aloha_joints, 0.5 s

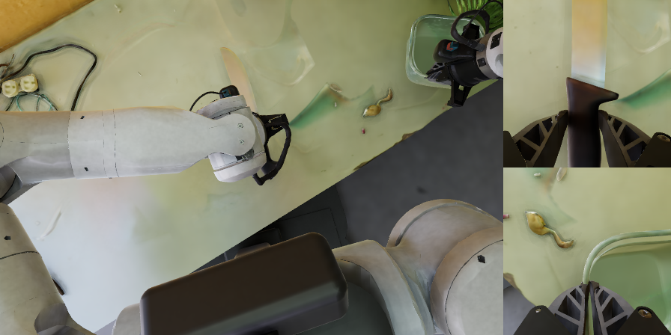R joints -157 -24 144 -108 9 22 62, 269 -460 79, 23 16 -96, 85 -52 12, 2. L joints 6 -73 19 -116 -156 -17 65, 278 -84 72, 22 -23 -95, -2 -97 23, 29. Camera 105 -20 812, 15 -5 -99, -33 -95 0
[0.101, -1.282, 0.326, -2.023, -2.717, -0.294, 1.136, 0.35, -2.736, -0.416, 2.509, -1.882, 0.151, 0.383, 1.079, 0.03]

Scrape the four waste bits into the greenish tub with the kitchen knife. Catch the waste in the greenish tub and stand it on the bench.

[0.116, -1.266, 0.317, -2.014, -2.680, -0.164, 1.087, 0.00, -2.736, -0.416, 2.509, -1.882, 0.151, 0.383, 1.079, 0.00]
